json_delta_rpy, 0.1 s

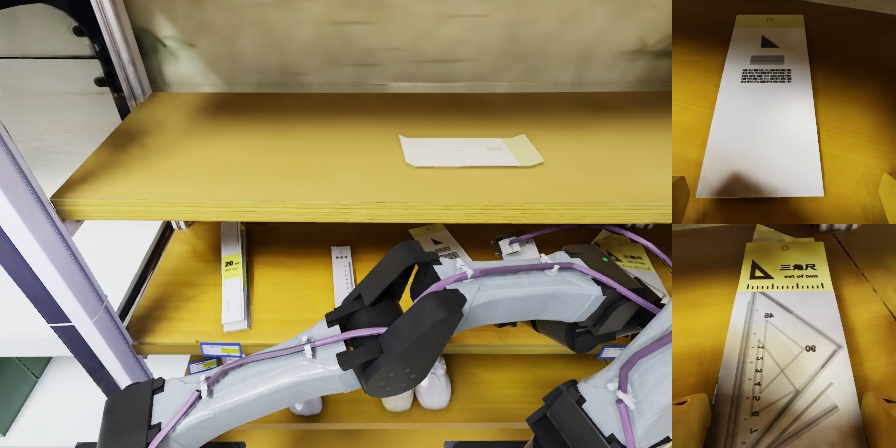R 213 -476 32, 86 -17 -48, -19 -98 -1, 73. L 267 -238 29, 82 24 -52, 29 -96 2, 92. Camera -155 6 526, 76 1 -65, 0 -100 -1

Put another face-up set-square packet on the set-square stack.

{"right": {"grip": 0.72}, "left": {"position": {"x": 0.2, "y": 0.4, "z": 0.4}, "rotation": {"roll": 0.1, "pitch": 0.1, "yaw": 0.1}, "grip": 1.00}}
